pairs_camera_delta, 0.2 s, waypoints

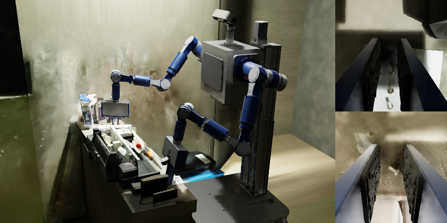R -297 106 2123, -6 94 33, 100 5 4, 18. L 4 293 1594, -20 94 27, -34 -33 88, 13. Camera 841, 0 -94 -34

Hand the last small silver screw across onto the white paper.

R: position x=+0 y=+0 z=+0 grip=+5 | L: position x=+0 y=+0 z=+0 rotation rx=+0.0 ry=+0.0 rz=-0.1 grip=-1
